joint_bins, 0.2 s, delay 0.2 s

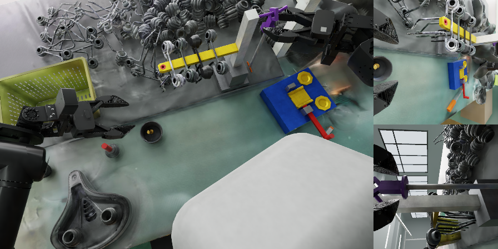R joints -33 -70 50 -80 113 15 -47, 544 -306 297, 56 81 -18, -82 57 0, 43. L joints -20 53 -26 -101 22 16 -68, 426 146 203, 3 -83 -56, -100 -3 -1, 65. Camera 152 58 894, 27 -9 -96, -30 -95 0

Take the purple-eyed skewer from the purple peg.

128 128 128 128 128 128 128 117 142 130 140 130 125 119 124 183
